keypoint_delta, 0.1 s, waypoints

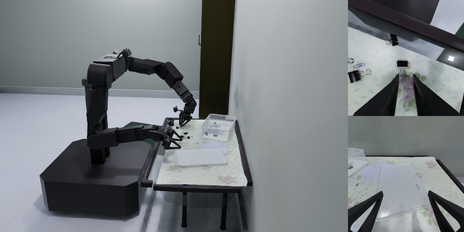R 31 723 1545, 92 37 -10, -10 -1 -99, 99. L 52 805 2029, -42 90 -11, -26 -1 97, 30. Camera 828, 0 34 94, 100 0 0

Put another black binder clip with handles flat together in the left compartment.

R499503500 L497511492500499507500499497
